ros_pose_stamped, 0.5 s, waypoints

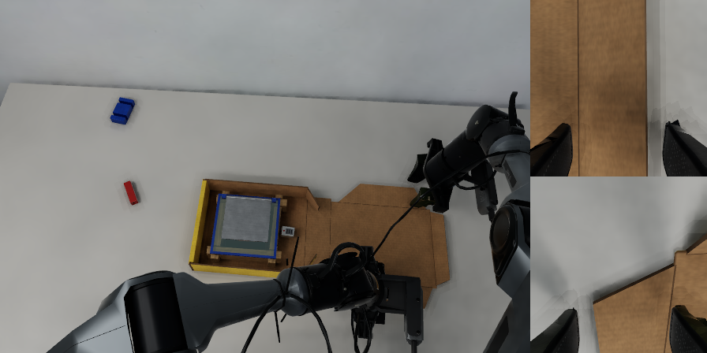R 408 -305 27, -2 25 -97, -100 4 4, 48. L 199 -212 27, 14 -37 -92, -99 3 -17, 49. Camera 14 -31 821, 45 3 -89, 6 -100 0
right_pose: {position: {x: 0.4080, y: -0.3052, z: 0.0269}, orientation: {x: -0.686, y: 0.717, z: 0.098, w: 0.077}}
right_gripper: {position: 0.0484}
left_pose: {position: {x: 0.1991, y: -0.2119, z: 0.0268}, orientation: {x: 0.670, y: -0.714, z: 0.189, w: 0.076}}
left_gripper: {position: 0.0495}

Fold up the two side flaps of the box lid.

right_pose: {position: {x: 0.3923, y: -0.3033, z: 0.0143}, orientation: {x: -0.690, y: 0.713, z: 0.101, w: 0.074}}
right_gripper: {position: 0.0494}
left_pose: {position: {x: 0.2128, y: -0.2120, z: 0.0192}, orientation: {x: 0.671, y: -0.713, z: 0.190, w: 0.077}}
left_gripper: {position: 0.0498}
